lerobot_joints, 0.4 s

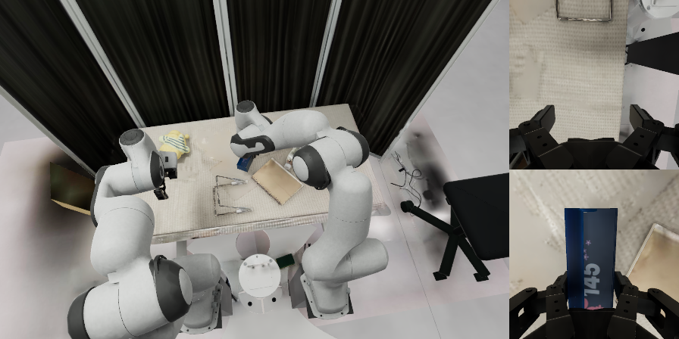R joints 2 31 22 -111 -17 138 17, 566 0 91, -1 0 -100, -45 -89 0, 48. L joints 6 -31 7 -156 5 124 51, 350 330 257, 0 0 -100, -100 -6 0, 85. Camera -160 20 1255, 48 -3 -88, -10 -100 -2
{"right_j1.pos": 2.5, "right_j2.pos": 30.6, "right_j3.pos": 22.4, "right_j4.pos": -111.3, "right_j5.pos": -16.8, "right_j6.pos": 138.3, "right_j7.pos": 16.6, "right_grip.pos": 56, "left_j1.pos": 5.5, "left_j2.pos": -31.3, "left_j3.pos": 7.4, "left_j4.pos": -155.7, "left_j5.pos": 4.5, "left_j6.pos": 124.3, "left_j7.pos": 51.0, "left_grip.pos": 100}

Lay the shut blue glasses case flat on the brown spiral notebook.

{"right_j1.pos": -3.6, "right_j2.pos": 25.4, "right_j3.pos": 26.0, "right_j4.pos": -120.7, "right_j5.pos": -17.8, "right_j6.pos": 142.1, "right_j7.pos": -0.2, "right_grip.pos": 9, "left_j1.pos": 5.5, "left_j2.pos": -31.3, "left_j3.pos": 7.4, "left_j4.pos": -155.7, "left_j5.pos": 4.5, "left_j6.pos": 124.3, "left_j7.pos": 51.0, "left_grip.pos": 100}
